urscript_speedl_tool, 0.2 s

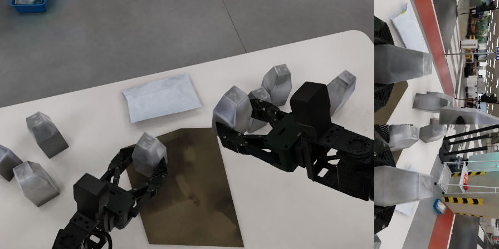R 76 570 346, -66 44 61, 68 0 73, 49. L -74 671 314, 46 26 85, 88 1 -48, 49. Camera 745, 0 87 50, 100 0 0

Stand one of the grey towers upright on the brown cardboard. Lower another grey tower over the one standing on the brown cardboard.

speedl(in_tool([0.036, -0.084, 0.060, 0.34, 0.04, -0.15]), a=5) # right
rq_move(153) # right
speedl(in_tool([0.006, 0.071, 0.101, 0.00, 0.00, 0.00]), a=5) # left
rq_move(154) # left
